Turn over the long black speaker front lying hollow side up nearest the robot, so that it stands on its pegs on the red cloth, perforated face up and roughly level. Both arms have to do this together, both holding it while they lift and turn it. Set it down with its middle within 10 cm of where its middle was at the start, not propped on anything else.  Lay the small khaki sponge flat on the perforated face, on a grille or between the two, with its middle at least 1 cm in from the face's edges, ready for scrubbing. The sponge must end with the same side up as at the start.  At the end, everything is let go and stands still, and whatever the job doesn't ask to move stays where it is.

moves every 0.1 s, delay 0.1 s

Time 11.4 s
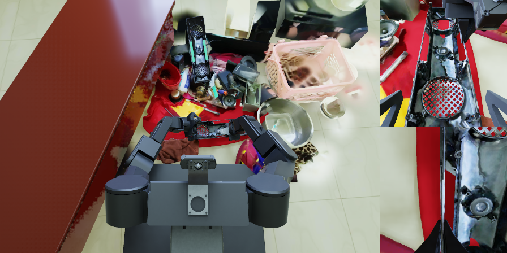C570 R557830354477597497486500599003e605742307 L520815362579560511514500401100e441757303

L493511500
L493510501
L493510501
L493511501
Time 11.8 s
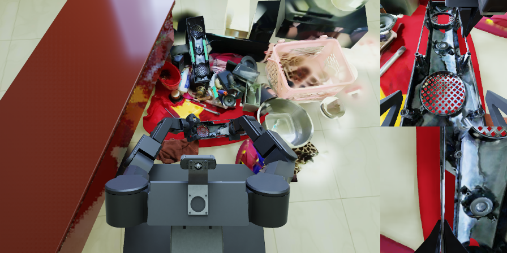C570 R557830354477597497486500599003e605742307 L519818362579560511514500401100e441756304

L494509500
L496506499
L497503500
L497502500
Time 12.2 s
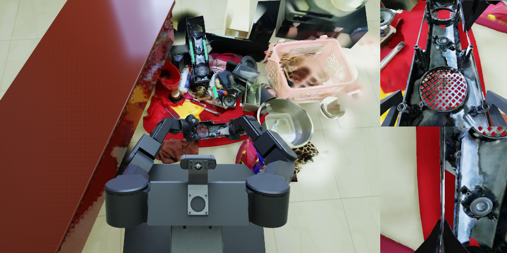C570 R557830354477597497486500599003e605742307 L518821362579561511514500401100e441756304

L498501500
L498501501
L498501501
L498501500
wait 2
L498500500500500500460
L499500500500500500460
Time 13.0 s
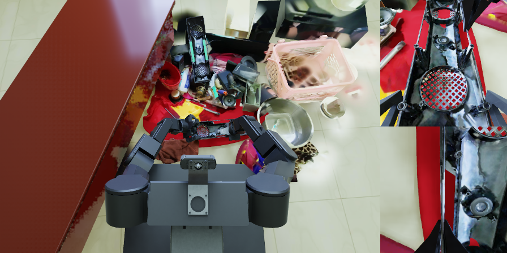C570 R557830354477597497486500599003e605742307 L518821362578561511514500401086e441756305

L499500500500500500460
L500500500500500500460
L500500500500500500460
L500500500500500500460
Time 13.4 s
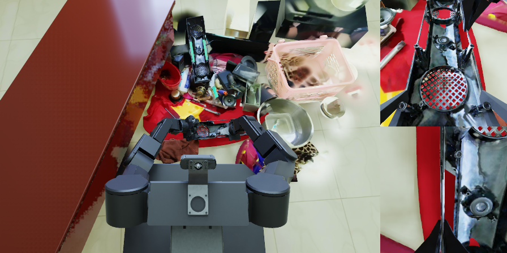C570 R557830354477597497486500599003e605742307 L518821362578561511514500401086e441756304

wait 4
R492485501499498501497 L492485498493497501490
R484470501499496502497 L484469497486494503490
R480459508503495502497 L479458502486491500490
R480457508503494502497 L479458501486490498490
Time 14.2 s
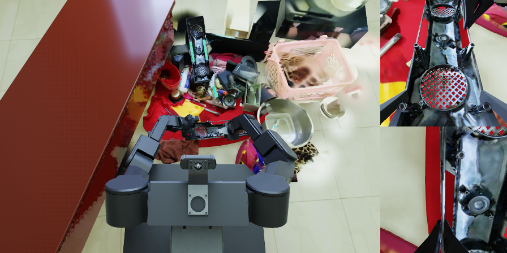C570 R553823353476597493483503599003e605742307 L514812360574567503519484403086e440758301

R484460507503495501497 L482465499485490497490
R490464507503495499497 L486471499484490497490
R494469506502496499496e506489508 L490477497483490495490
R496471507502496500496e508484511 L492481497483491494490
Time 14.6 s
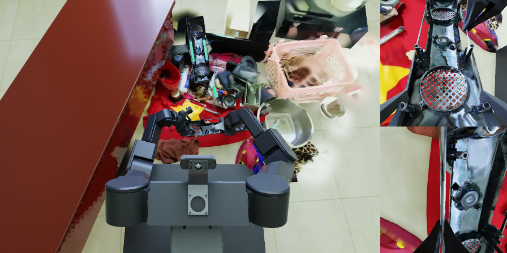C570 R547809354475597493479502598004e606741308 L507800360575566496529461413086e441761295

R501473507502495499496 L495485496483491493490
R502476506502496499496 L498489495483492494490
R504480507502496498496 L501492494482492493490
R505481508502496498496e508478515 L503493495482492492490e490498498
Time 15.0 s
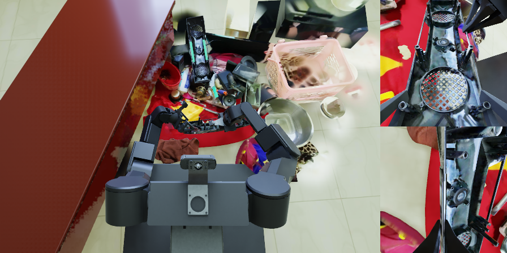C570 R546800356475596492474501597005e608736312 L505794359580558489535439429086e440762293

R506482512502496498496e508475518 L504494497483491492490e487497501
R506484512502494498495 L504497494484495495490
R505487514501495498495 L504497498483494495490
R506489516501496498496 L506496501483492494490e497498502
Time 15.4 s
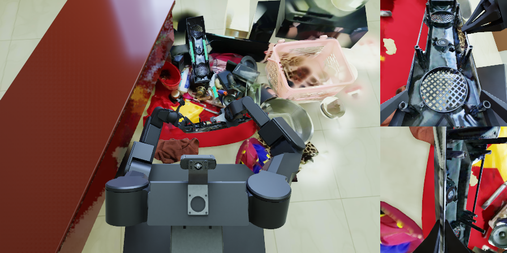C570 R547794360476597492469500595005e609729317 L507791359587547485535420451086e438761293

R507491518501496498496e498478518 L508498501482492494490e495497504
R505494517500496499495e497477519 L507498501483494495490
R506495516500496499496 L507497504483494495490
R508495519 L509496506483493494490
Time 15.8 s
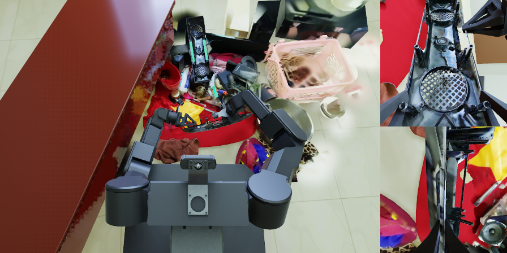C570 R550791366477597491464500593004e608722323 L509791359591537484533408477086e438761294

R506497518500499499496e495481515 L509498505482492493490e498496507
R504496518501499500496e494477518 L507497506482492493490e494495508
R504498515 L506497504484496496490
R505501513500499500496 L506497505483495496490
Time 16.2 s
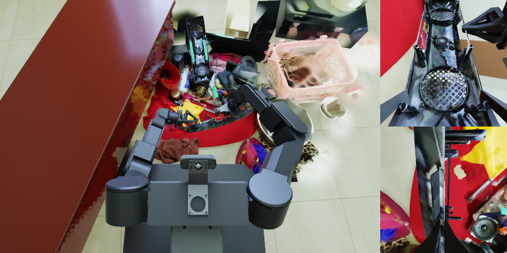C570 R551790371475596491462499593004e606716328 L512790361596526485527404505086e439760296

R504502513499500501496 L506499502482495494490
R503502511e493485512 L506500501481495493490e500497506
R501503511500502501496e493485511 L504500503480494493490e496495508
R501504508498502502496 L502499503483497496490
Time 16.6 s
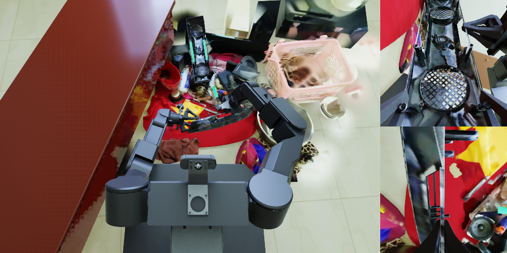C570 R552791375474596489462500593004e604713331 L514791361598512487516407534086e440760297

R499506507499503503496 L500499504483497497490
R498508508500503502496 L500500503482496495490
R498509507499504502496 L500502502481496495490
R500511506499504502496 L501504502479495495490e501497505
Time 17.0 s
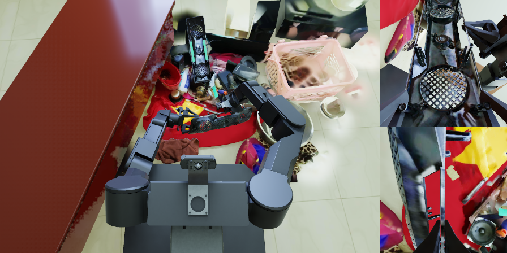C570 R551794377467594488467500594005e602711332 L514791361599505488511418556086e439759299

R500513506499504502496e491499505 L502506501479495496490e500497505
R501516504499504502495e490500505 L500507501482497498490
R499517505499504501495 L500505504482496498490
R499516507500504500495 L500506505480495497490
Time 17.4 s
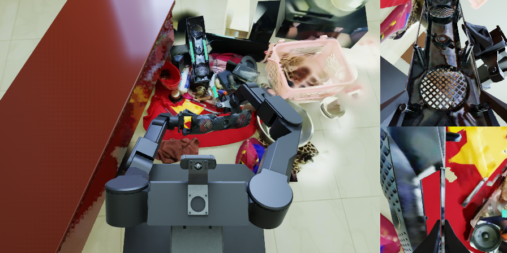C570 R550799378463592489472500596005e599712334 L514793361600498493505436577086e441758300

R501519507500504500495 L502509504480495497490
R501520507500504500496 L503512503479494497490
R502523507500504498496 L504514503478494497490
R501523507500503498496 L503515504479493497490e518503500
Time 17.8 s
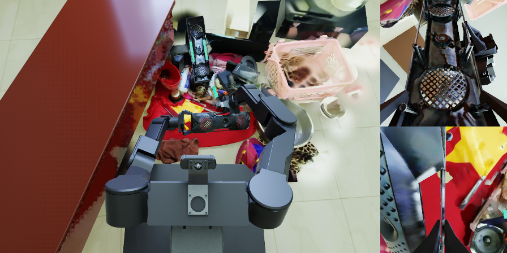C570 R550806381461592491477500597004e594715335 L515796363600494500497459591086e444758302

R501523507500503498496 L503514505480493498490e519503501
R503522506500503497496 L505512505482493497490
R502517505500502498496 L503509504486495497490
R502513504500502498496 L502508503488496498490
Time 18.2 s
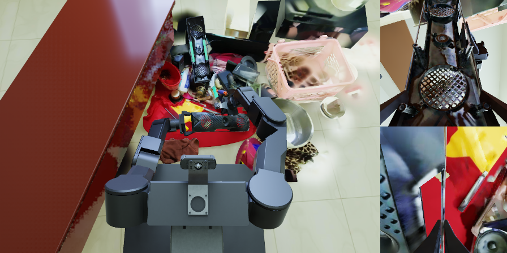C570 R549813383461592492480499598004e586717337 L515800366599493509490480597086e448758303

R504512503500502497496 L504507501490496498490
R504512502500501497496 L504506501491497499490
R504512501 L504506500492497499490
R504511500 L504504500494498498490e510501500
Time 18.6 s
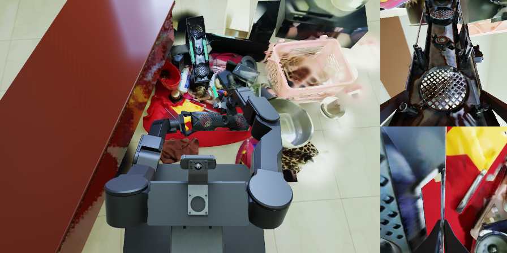C570 R549816384461592493481499598003e581718338 L515802367599495514486490598086e449758304

R505511500500501497497 L506504499494498498490
R506512500500502497497 L508502501492498498490
R505512498499501497497 L506501500494498498490
R505509498 L506500499496499498490
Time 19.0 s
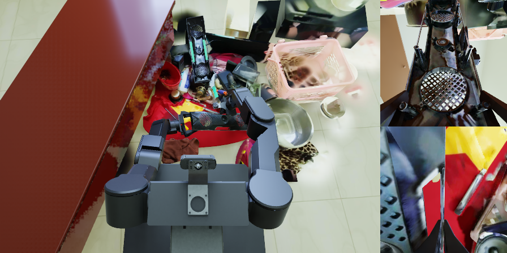C570 R548818385461592494483499598003e577719339 L515804368599496517483496599086e451758304

R505507497500500497497 L507499498498499497490
R506506497 L507498498
R504506497 L507498499
R505506497 L507497498
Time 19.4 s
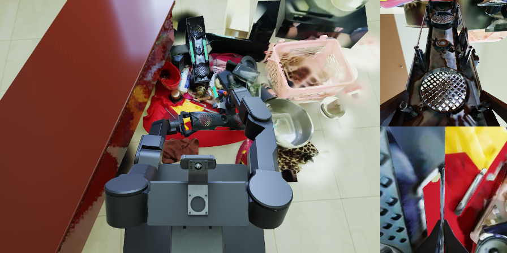C570 R548818385462592494483500598003e574719339 L514805368598496518482499598086e451758305

R504505497 L507497499
R505505497 L506497499
R504505497 L505499499
R504505497 L505499499
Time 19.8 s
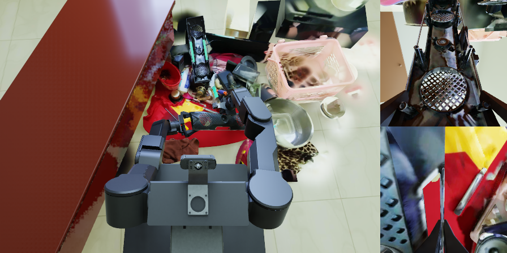C570 R548819385462592494483499599003e575719339 L515804368598495518481500598086e451758305

R505505497 L504498499
R504505497 L504498500
R504505497 L504499499
R504505497 L503499499500501500516
R504505497 L503499499500501500516
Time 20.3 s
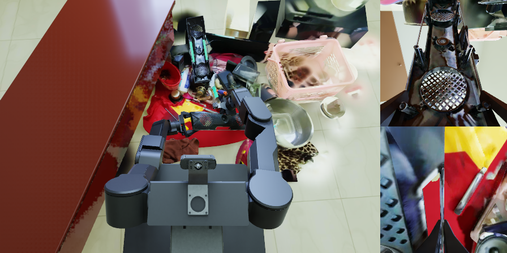C570 R549819385462592494483499599003e575719339 L515804368598494519481500598086e452758305

R504505497 L503499499500501500515
R504504496 L497502501
R503504496 L494502502
R501504496 L494502502
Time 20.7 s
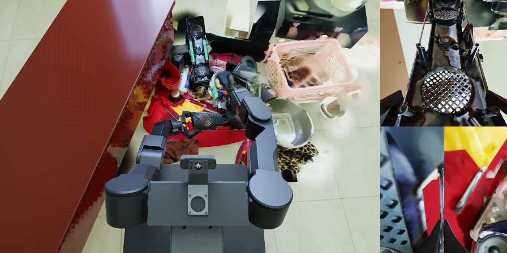C570 R549819386463593495483499598003e575719339 L518804367598493517483501598100e453758305

R500503496 L494501502
R501503496 L487501501
R500503497 L480500499
R501503497 L466501497
R500503497 L456502495
